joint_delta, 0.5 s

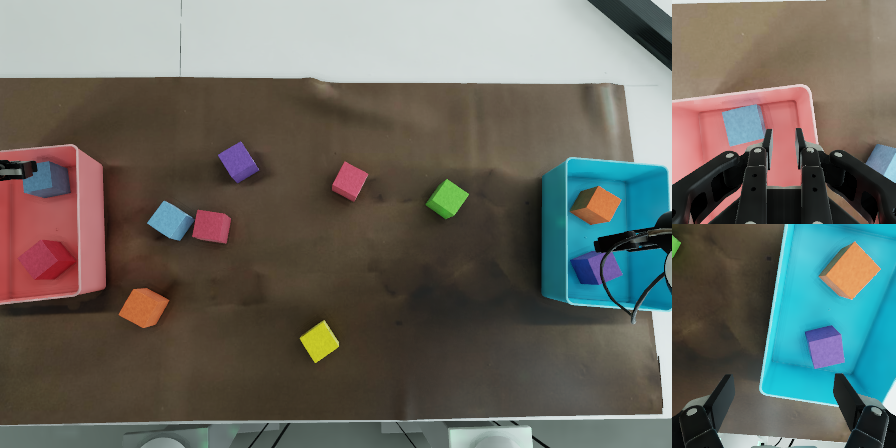R joints -5 -4 -9 -117 -1 111 -18, 512 -527 226, -6 0 -100, 11 -99 -1, 88. L joints 10 10 3 -110 -13 140 26, 659 588 194, 36 -4 -93, -2 -100 3, 26. Camera 461 16 899, 13 -3 -99, 0 -100 3

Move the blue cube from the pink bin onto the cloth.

R505502496502499500499500 L491619535629550398426562
